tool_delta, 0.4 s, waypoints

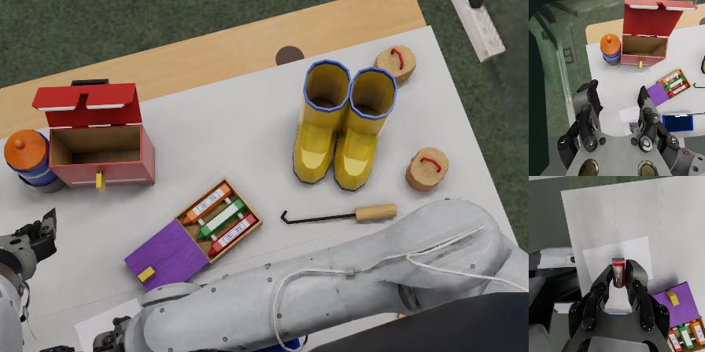R -217 993 5, -49 86 -11, -21 0 98, 20. L -303 825 169, -9 77 63, 99 0 14, 65. Camera 1048, 0 96 27, 100 0 0

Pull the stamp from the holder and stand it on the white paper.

R501498500500500500480 L500500500500500500501
